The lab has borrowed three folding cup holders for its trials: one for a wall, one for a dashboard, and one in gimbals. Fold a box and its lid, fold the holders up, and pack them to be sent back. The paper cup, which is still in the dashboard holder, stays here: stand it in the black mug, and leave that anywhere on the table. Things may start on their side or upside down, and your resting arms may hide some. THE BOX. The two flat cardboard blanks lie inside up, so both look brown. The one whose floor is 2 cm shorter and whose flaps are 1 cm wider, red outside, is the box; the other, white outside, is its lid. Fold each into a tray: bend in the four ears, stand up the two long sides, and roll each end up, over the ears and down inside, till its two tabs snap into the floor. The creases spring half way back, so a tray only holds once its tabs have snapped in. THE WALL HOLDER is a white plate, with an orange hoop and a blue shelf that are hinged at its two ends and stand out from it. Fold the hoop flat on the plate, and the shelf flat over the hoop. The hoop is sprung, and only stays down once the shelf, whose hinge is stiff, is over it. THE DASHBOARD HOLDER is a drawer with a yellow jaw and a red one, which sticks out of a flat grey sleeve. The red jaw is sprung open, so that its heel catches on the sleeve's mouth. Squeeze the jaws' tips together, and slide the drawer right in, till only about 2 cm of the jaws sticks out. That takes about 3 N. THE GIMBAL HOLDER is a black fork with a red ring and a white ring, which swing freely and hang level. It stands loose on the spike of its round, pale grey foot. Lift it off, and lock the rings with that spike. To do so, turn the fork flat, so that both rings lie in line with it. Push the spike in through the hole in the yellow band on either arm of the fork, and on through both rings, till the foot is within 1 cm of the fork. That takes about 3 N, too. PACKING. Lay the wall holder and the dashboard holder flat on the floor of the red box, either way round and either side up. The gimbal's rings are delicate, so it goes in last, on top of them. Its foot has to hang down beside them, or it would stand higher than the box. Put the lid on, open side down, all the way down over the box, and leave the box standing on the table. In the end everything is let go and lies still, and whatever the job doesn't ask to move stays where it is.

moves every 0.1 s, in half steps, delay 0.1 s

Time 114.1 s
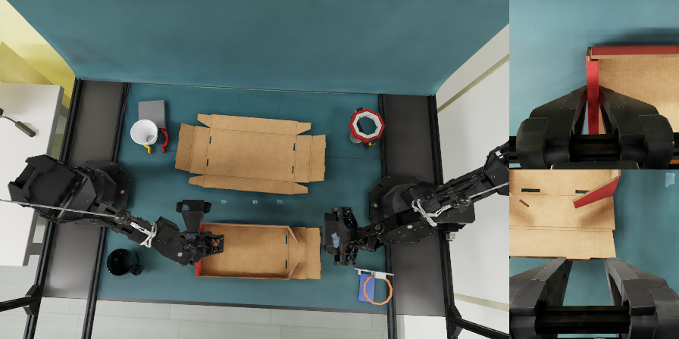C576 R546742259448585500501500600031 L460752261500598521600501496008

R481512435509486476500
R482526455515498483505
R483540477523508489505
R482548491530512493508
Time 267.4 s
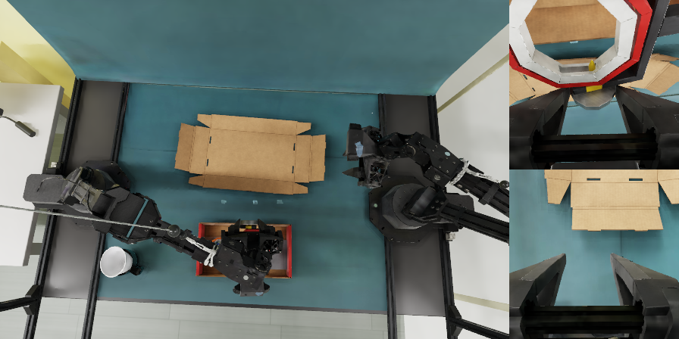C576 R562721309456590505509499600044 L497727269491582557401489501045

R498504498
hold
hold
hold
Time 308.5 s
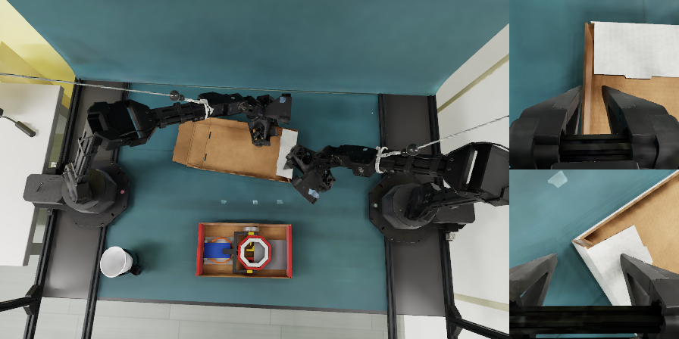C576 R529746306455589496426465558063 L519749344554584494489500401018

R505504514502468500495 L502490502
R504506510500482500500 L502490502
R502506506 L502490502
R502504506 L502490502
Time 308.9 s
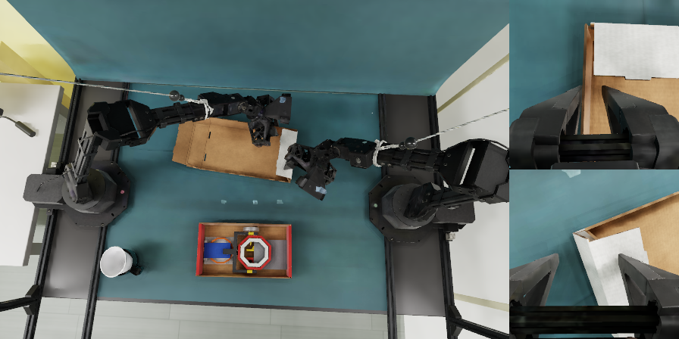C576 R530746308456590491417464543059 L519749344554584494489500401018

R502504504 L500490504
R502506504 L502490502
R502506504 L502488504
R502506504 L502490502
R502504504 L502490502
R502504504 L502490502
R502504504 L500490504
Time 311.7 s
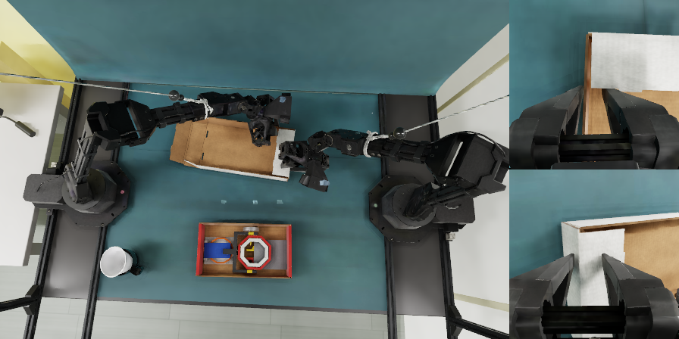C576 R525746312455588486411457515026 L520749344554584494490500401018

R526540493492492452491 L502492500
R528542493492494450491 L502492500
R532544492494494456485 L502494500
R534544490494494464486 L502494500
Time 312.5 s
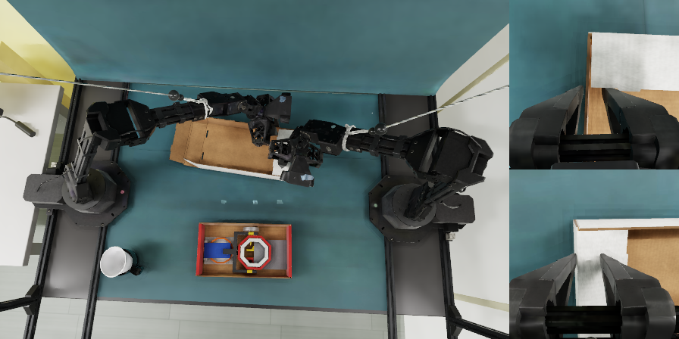C576 R525745312483597482402485515022 L519748344554584494490500401018

R539548488495496478478 L502496500
R539548488495496480490 L502496500
R539548488495496480490 L502496500
R539548488495496480490 L502496500
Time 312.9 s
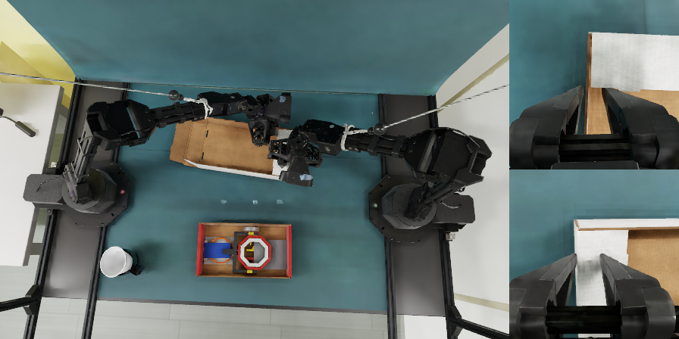C576 R525745312484597482402486515022 L519748344555584494490500401018

R539548488495496480490 L502496500
R539548488495496480490
R539548488495496480490
R539548488495496480490
R539548488495496480490
R539548488495496480490
R539548488495496480490
R539548488495496480490
R539548488495496480490
R539548488495496480490
R539548488495496480490
R539548488495496480490
R539548488495496480490
R539548488495496480490
R500500500500500500490
L500500500
R504506498
R504506498
R504506498
R504506498
R504506498
R504506498500500498514 L484498503
R504506498 L468500506
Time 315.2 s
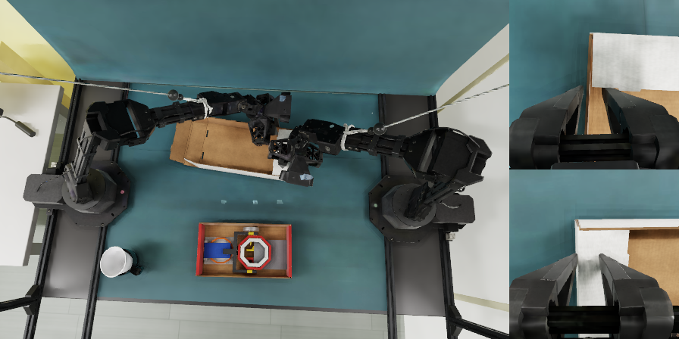C576 R525745312484597482402487515021 L520747344555583495490500401018

R506508500504502500514 L454506508
R508506502506506504500 L444520509
R512506499506504502500 L452526510498498506500
R512512497507502514500 L466528508496498508500
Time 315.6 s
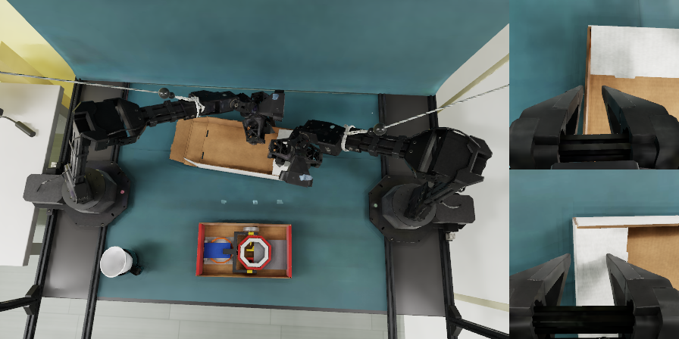C576 R525746313482597484403485516035 L516744344558582495489501401018

R510518496509502526500 L476528501496500508500
R510520498512504533506 L480526501496500508500
R510520498512504533506 L480526503498500506500
R510520496512504533506 L480526503498500506500
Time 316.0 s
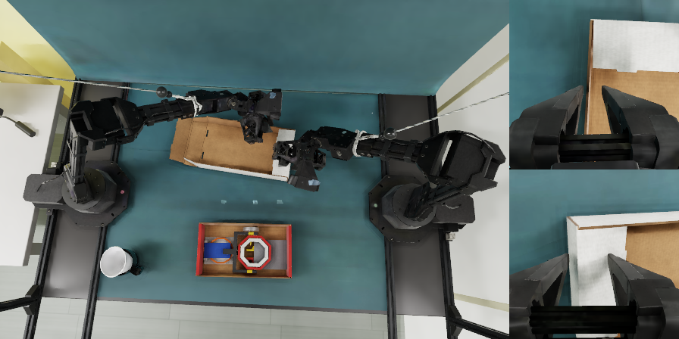C576 R525747313466593491407467515039 L514744345558582495490501401018

R510518496510506534500 L480528503498500506500
R506516496503506526495 L480528503496500508500
R504518496495504516494 L482528501496500508500
R500516498493502510490 L480528501496500508500
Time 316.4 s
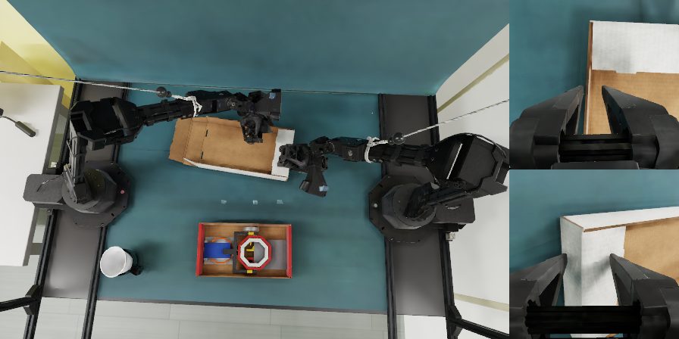C576 R523748314447585496415448511041 L514744345558581495490501401018

R500518496490502508493 L482526503498500508500
R506522494490502497492 L482526503498500506500
R512528493489502483493 L482526503498500506500
R514528491491500482494 L482526503498500508500
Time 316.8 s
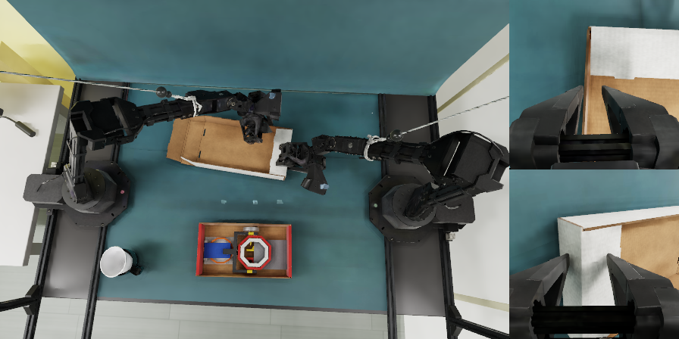C576 R522748314443582494418444513036 L514744345558581495490501401018

R514528491495498486494 L482528503498500508500
R516528491496498490505 L482526501496500508500
R516530491496498492500 L482526501496500506500
R516528491496498492500 L484526501496500506500
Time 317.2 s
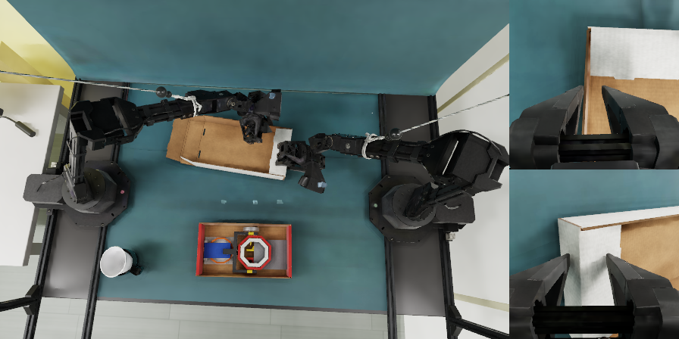C576 R521748314445583492417446514035 L514744345558582495489501401018

R516530491496500490500 L484526501498500506500
R516528491498500490500 L482526503498500508500
R515528489498498492500 L482528501498500508500
R518528491496498492500 L482526501496500508500
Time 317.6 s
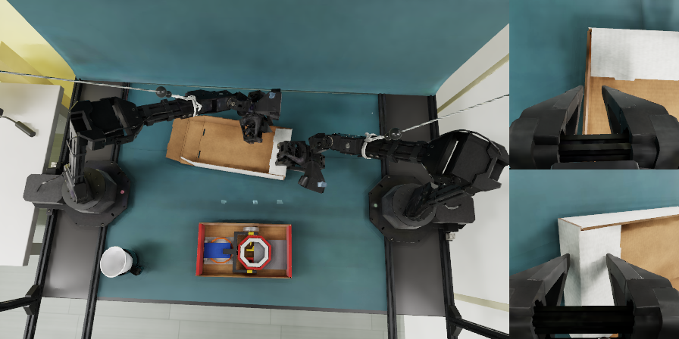C576 R521748314445583492417447514035 L514744345558581495490501401018

R516528491496500492500 L484526501496500506500
R516528491496500492500 L484526501498500506500
R516528491498500492500 L484526503498498506500
R518530491498500490500 L482528501498500508500
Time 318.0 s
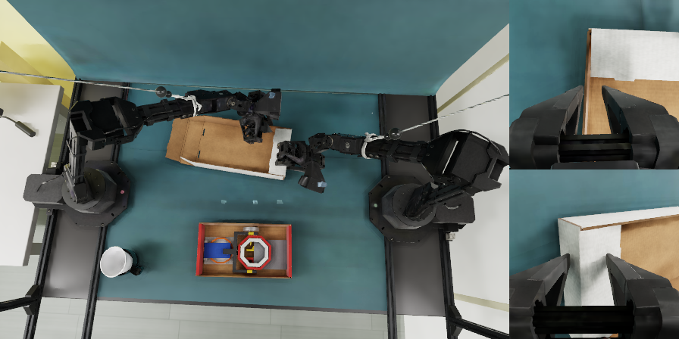C576 R521748314445583492417446514035 L514744345558581495490501401018

R518530491496500490500 L482528501498500508500
R518528491496500492500 L482528499496500508500
R517530489496498490500 L482528499496500508500
R517538489495500484500 L482526499496500508500
R519546489493500478500 L482526501496500508500
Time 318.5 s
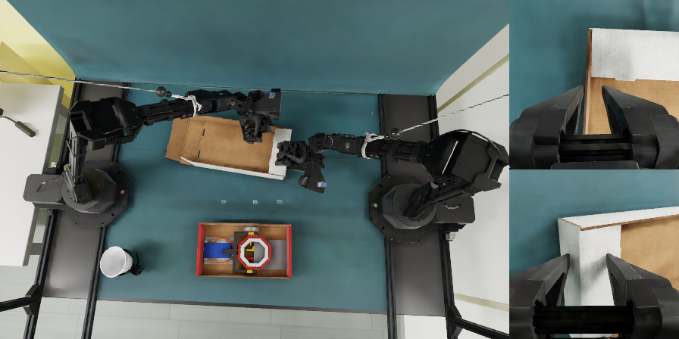C576 R521748314445583492417447514035 L514744345558582495490502401018

R516546491493498472500 L484526501498500506500
R514544493491498470500 L484526501498500506500
R500500500500500500500 L484528497496500508500
R500500500500500500500 L484526497496500508500
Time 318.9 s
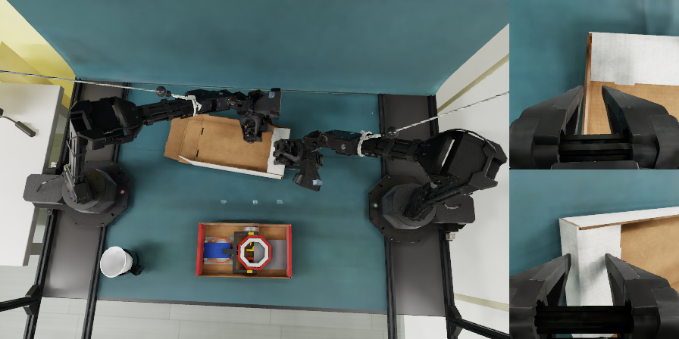C576 R520747315450586491414451516033 L514744345558581495490502401018

R504504500 L484526497498500508500
R506506498 L486526497498500506500
R506506498 L486526497498502506500
R506506498 L484526497496502506500
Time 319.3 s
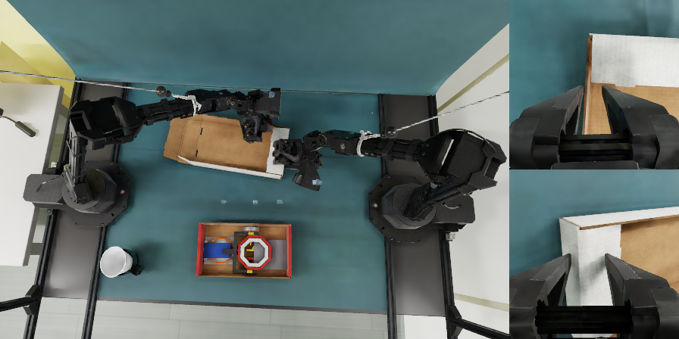C576 R520747315449586491414451516032 L514744346558582496490502400018

R506506498 L484526497496500508500
R506506498 L484528497498500508500
R506506498 L484526497498502508500
R506504498 L484528499496502508500
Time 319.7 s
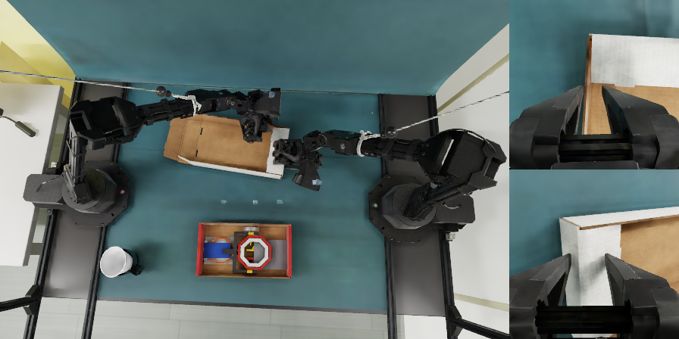C576 R520747315449586491414451516032 L514744346558582496490501400018

R504504498 L484528499496502508500
R506506498 L486526499498500506500
R506504498 L486526499498500506500
R506504498 L486496497498500506500
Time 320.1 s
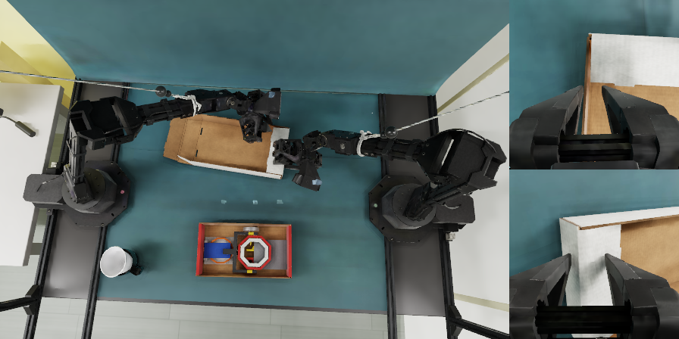C576 R520747315449586491414451516032 L514744346558582495490501400019

R506504498 L484462497496500506500
R506504498 L463470480498502508500
R506506498 L444494461500506510500
R506504498 L431522449499506514500
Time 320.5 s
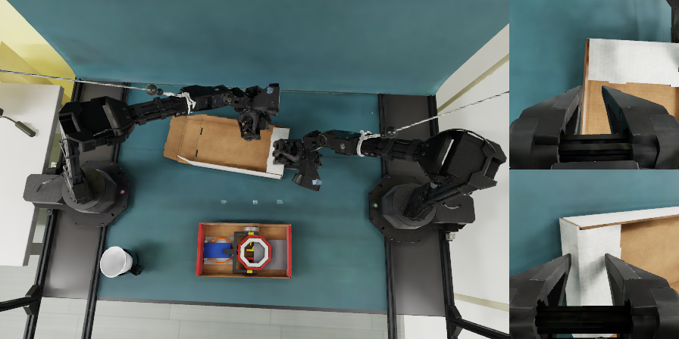C576 R520747315449586491414451516032 L513737345558581496490501400019

R504504498 L427532442499506514507
R506504498 L423534440499506514507
R506504498 L425532444499506514500
R504504498 L423536444499508514500
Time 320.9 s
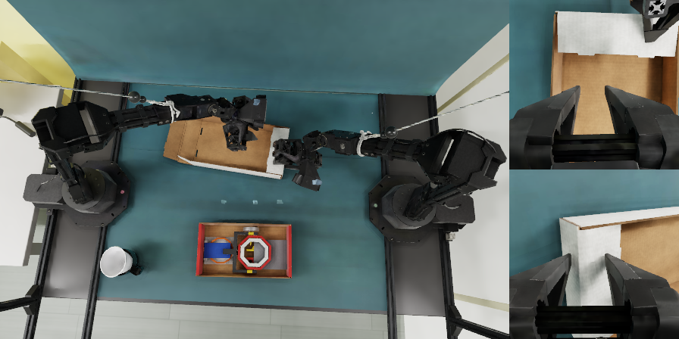C576 R520747315449586491414451516032 L501735335555583495488502401025

R504504498 L421536442499506514500
R506504498 L425536444499506514500
R506504498 L425536442499508516507
R506506498 L419538442499506516507
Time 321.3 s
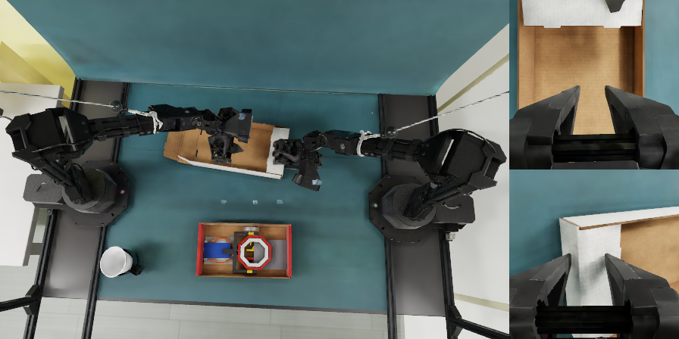C576 R520747315449586491414451516032 L491735326553585494485502401027

R506506498 L421538444499506516500
R506504498 L441556447497504514500
R506506498 L460572452497502514500
R506504498 L470578457497500512500
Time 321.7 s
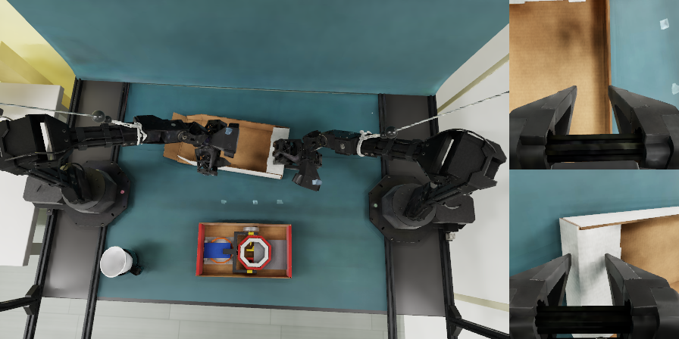C576 R520747315449586491414451516032 L483736318551586493482503402032

R506504498 L473580473497500512500
R506506498 L475580485497500514500
R504504498 L476578493497502514500
R506504498 L474566495497502514500
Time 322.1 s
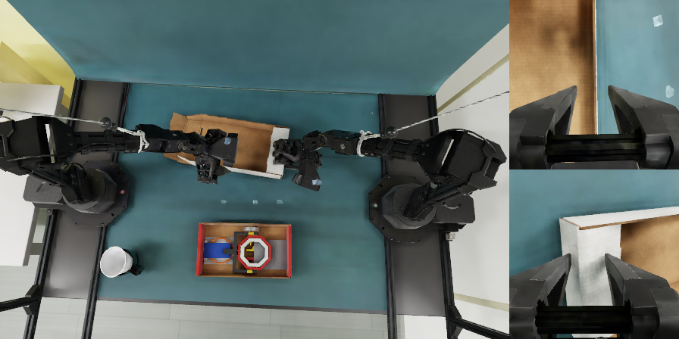C576 R520747315449586491414451516032 L483742314552585493483503402032

R506504498 L474562495497502514500
R506504498 L472562495497500516500
R506506498 L472564493497500516500
R504504498 L472566493497502514500
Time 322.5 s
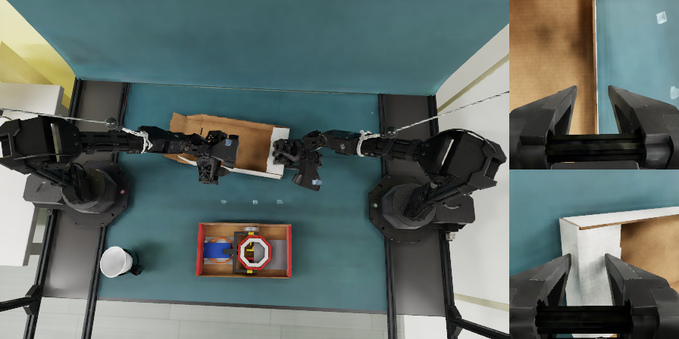C576 R520747315449586491414451516032 L483745314552585493483503402032

R506504498 L472566493497502514500
R506504498 L472560493497502514500
R506506498 L472554493497502516500
R506504498 L472550493497502516500
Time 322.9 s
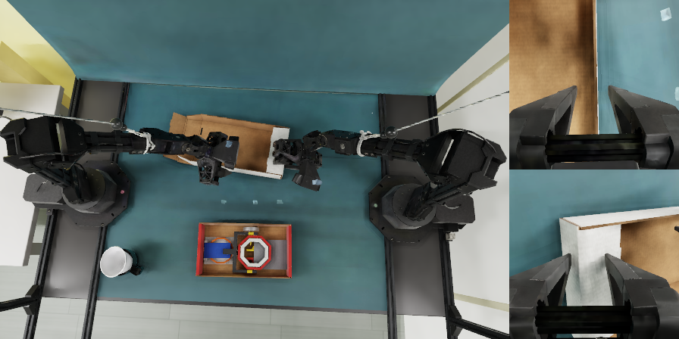C576 R520747315449586491414451516032 L483747314552585493483503402032

R506504498 L472548493497502514500
R504504498 L472546493497502514500
R506506498 L472546493497502514500
R506504498 L472548493497502514500
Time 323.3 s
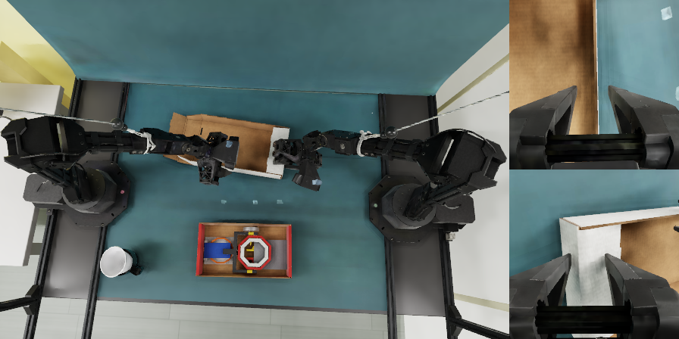C576 R520747315449586491414451516032 L483748314552585493483503402032

R506504498 L472548493497502514500
R504504498 L472546493497502514500
R504504498 L470548493497502516500
R506504498 L470548493497502516500
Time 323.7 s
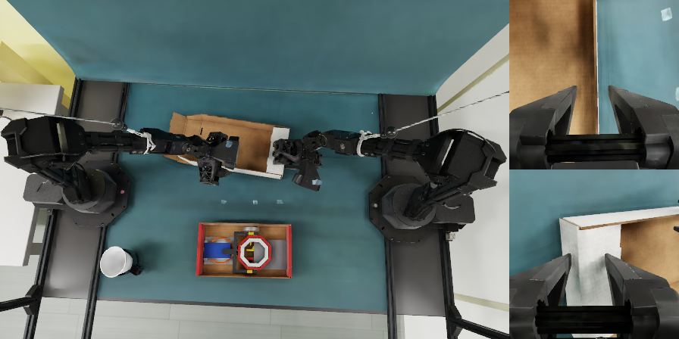C576 R520747315449586491414451516032 L483748314552585493483503402032

R506504498 L472548493497502514500
R506504498 L472548491497502514500
R506506498 L472548493497502514500
R506506498 L500500500500500500500
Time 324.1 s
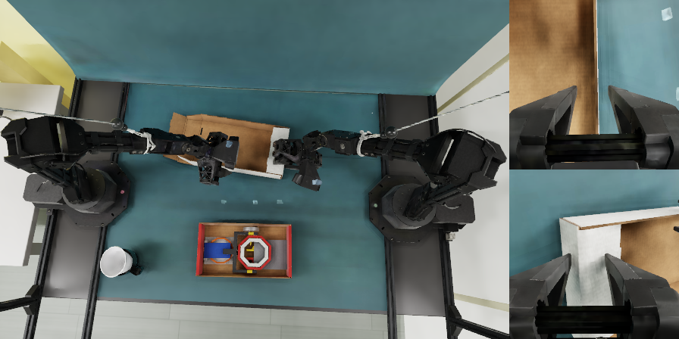C576 R520747315449586491414451516032 L483748314552585494483503402032

R506506498 L500500500
R506504498 L496506498
R506504498 L490524497498502506500
R506504498 L488528497498502508500
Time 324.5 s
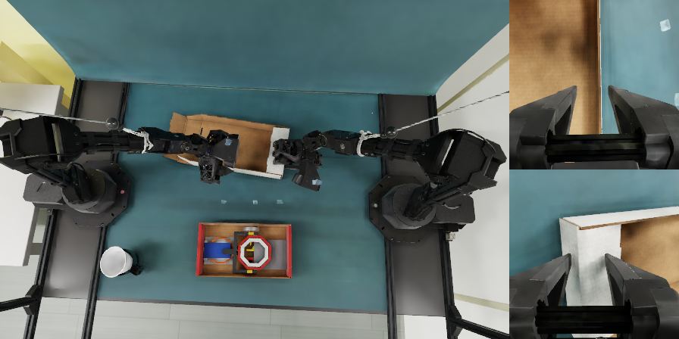C576 R520747315449586491414451516032 L485744315555583495484504401032

R506506498 L486530497498502510500
R506506498 L486532497498502510500
R504504498 L486532495498502510500
R506504498 L484532495498502510500
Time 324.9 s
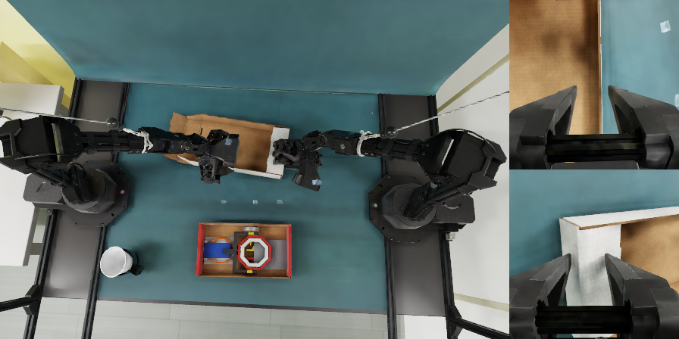C576 R520747315449586491414451516032 L485744315556583495483505401032

R506504498 L471540489495502520500
R506506498 L459548488491504530500
R506504498 L461546488493506530500
R506504498 L470552493495504522500
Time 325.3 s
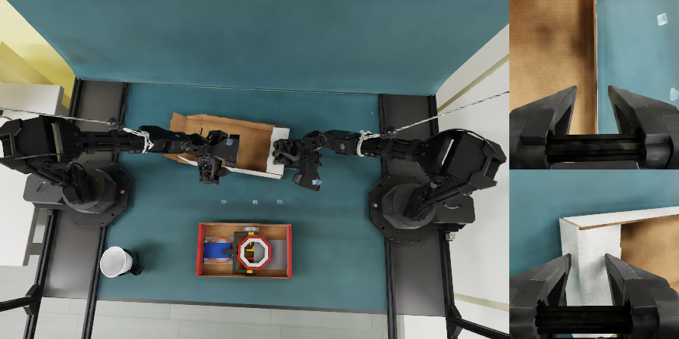C576 R520747315449586491414451516032 L483744314550586493483501401032

R506504498 L476556495497502516500
R506506498 L478560497497502514500
R506506498 L478554497499502512500
R506504498 L476554497499502512500
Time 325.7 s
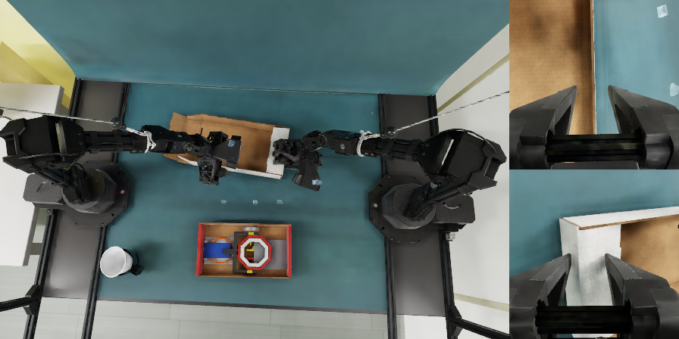C576 R520747315449586491414451516032 L482746313548587492482500402032

R504504498 L474558495497502514500
R506504498 L472562493497502514500
R506504498 L470562493497502516500
R504504498 L470556493497500514500
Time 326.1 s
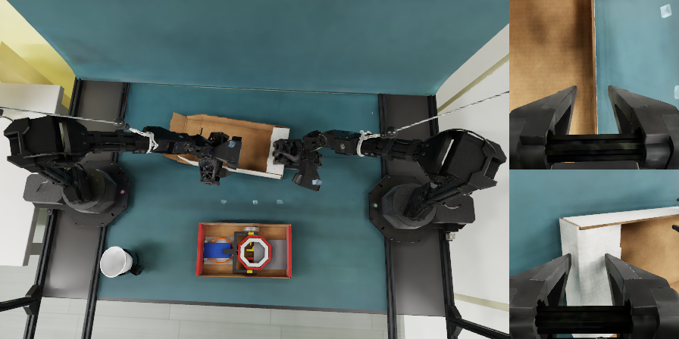C576 R520747315449586491414451516032 L483748314548587492482501402032

R504504498 L470552493497502514500
R506504498 L472548493497502514500
R506504498 L470548493497502516500
R506504498 L470548493497502516500
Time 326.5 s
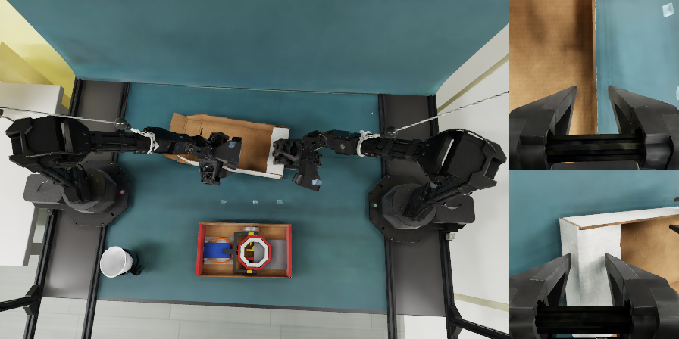C576 R520747315449586491414451516032 L483749314549587492482501402032

R506506498 L472546493497502514500
R506506498 L472546493497502514500
R506506498 L472546493497502514500
R506506498 L472546493497502514500
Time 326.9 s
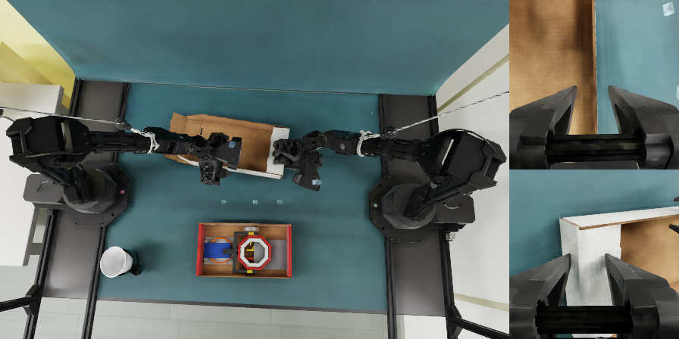C576 R520747315449586491414451516032 L483749314548587492483501402032

R506504498 L472546493497502514500
R506504498 L472546493497502514500
R506506498 L472546493497502514500
R504504498 L472546493497502514500
R506504498 L472546493497502514500
R506504498 L500500500500500500500
R506506498
R506504498 L496506498
R506504498 L488524497498502508500
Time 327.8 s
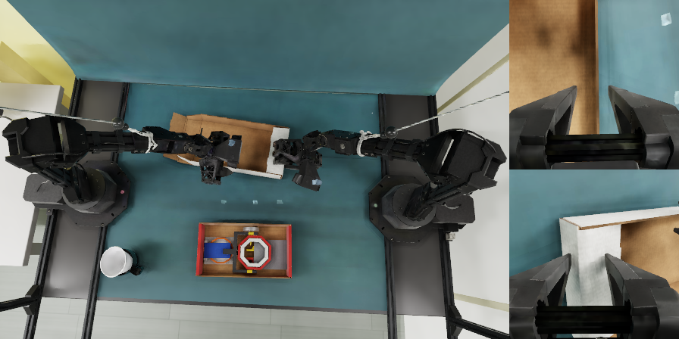C576 R520747315449586491414451516032 L484746314551585493483502401032

R506504498 L486528495498502508500
R506504498 L486528495498502508500
R506504498 L486530495498502508500
R506506498 L484532495498502510500
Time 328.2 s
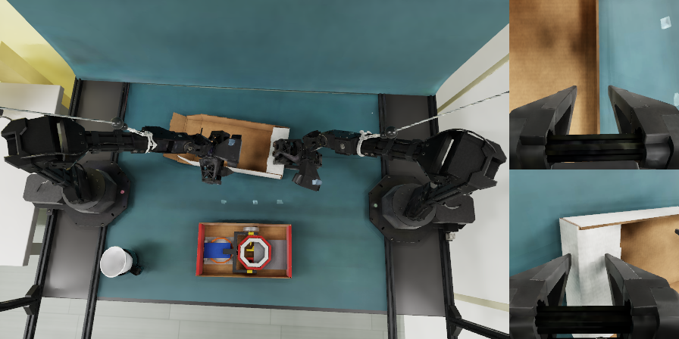C576 R520747315449586491414451516032 L485746314552585493484502401032

R504504498 L484532495498502510500
R506504498 L482532495498502510500
R506504498 L472540495499502518500
R506504498 L460546496499504524500
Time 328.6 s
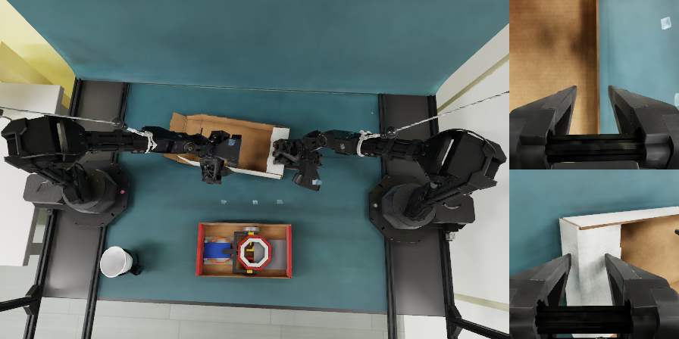C576 R520747315449586491414451516032 L485746314552585493484502401032

R506504498 L464544496499504522500
R504504498 L464544496499504522500
R506506498 L462542496499504522500
R506504498 L462542496499504522500
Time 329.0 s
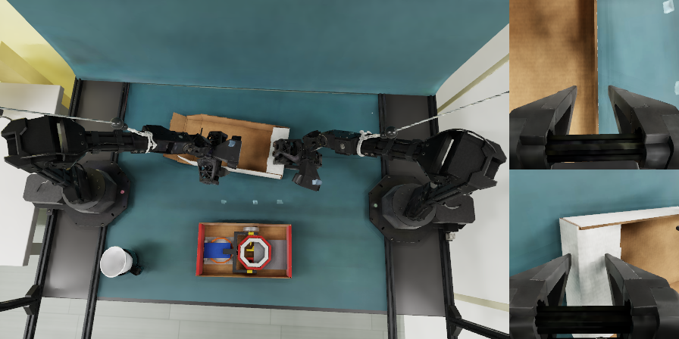C576 R520747315449586491414451516032 L481748314546589494483502401032

R506504498 L468540498499502518500
R506504498 L470538497499502516500
R504504498 L466540498499502518500
R506506498 L462542496499502520500
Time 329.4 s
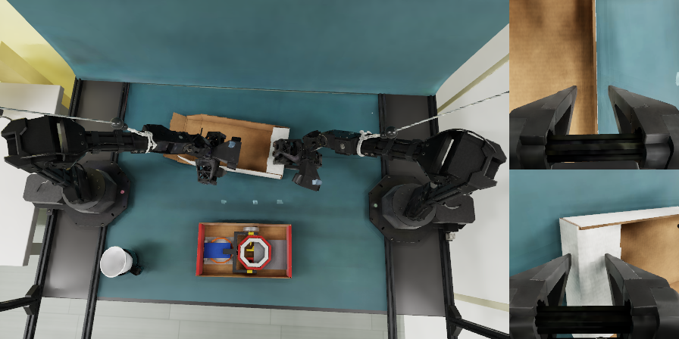C576 R520747315449586491414451516032 L479749315542591494482501402032

R506504498 L460544496499502522500
R506504498 L464542496499504520500
R506506498 L470538495497504516500
R506504498 L474536495497502514500
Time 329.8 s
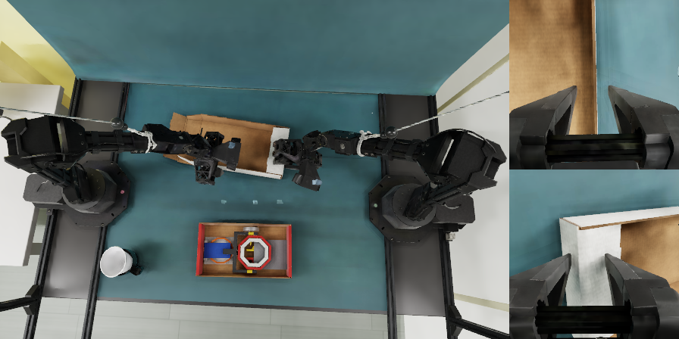C576 R520747315449586491414451516032 L477750315538592494482501402032

R506504498 L476536495497502514500
R506504498 L476536497499502512500
R504504498 L476536497499502512500
R504504498 L478536497499500512500
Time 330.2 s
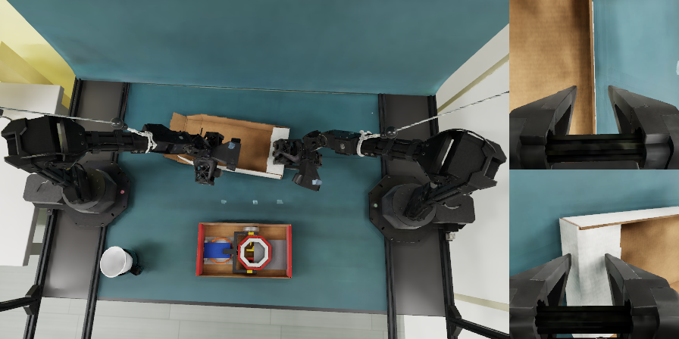C576 R520747315449586491414451516032 L477750314537593494482501402032

R506504498 L478536497499500512500
R506504498 L476536497499502512500
R506504498 L478536495499502512500
R506506498 L476536495497502512500
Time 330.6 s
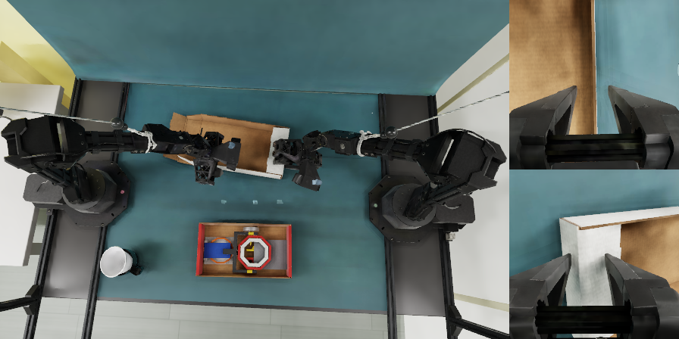C576 R520747315449586491414451516032 L477750315537593494482501402032

R506504498 L478536495497502512500
R506504498 L476536495497502512500
R504504498 L476536497499502512500
R504504498 L500500500500500500500
R506504498
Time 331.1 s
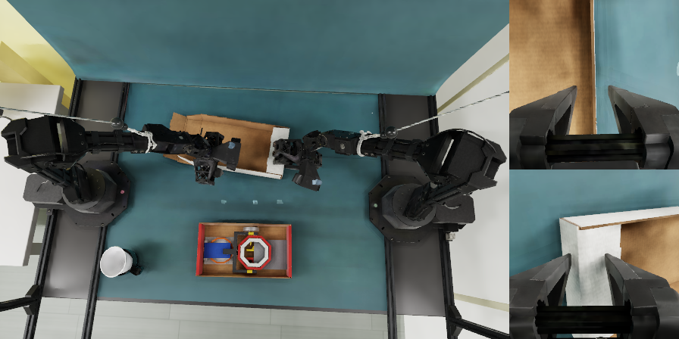C576 R520747315449586491414451516032 L477749315538592494482501402032

R506506498 L496508498
R506506498 L488524497498502508500
R506504498 L486528497498502508500
R506504498 L486526497498502508500
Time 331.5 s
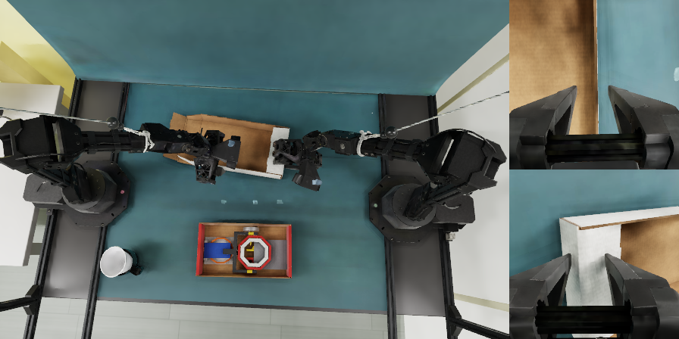C576 R520747315449586491414451516032 L478747315541591495483502402032

R506506498 L486534497498502508493
R506506498 L484540495498502510493
R506506498 L484544493498500510500
R506504498 L480546493498502510491
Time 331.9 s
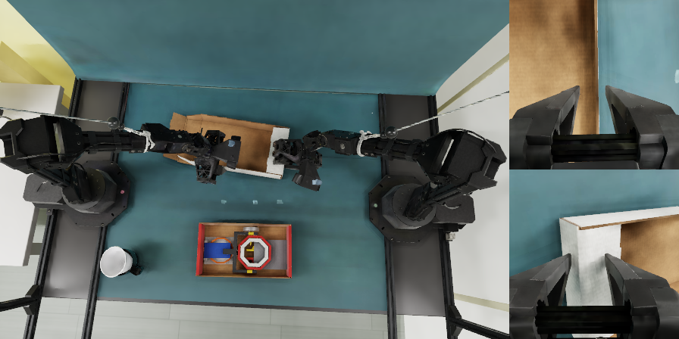C576 R520747315449586491414451516032 L479747315541591495483502402025

R506504498 L478548491498502510491
R506506498 L476550491499502512495
R506506498 L478546491497502512483
R506504498 L478540493497502512484
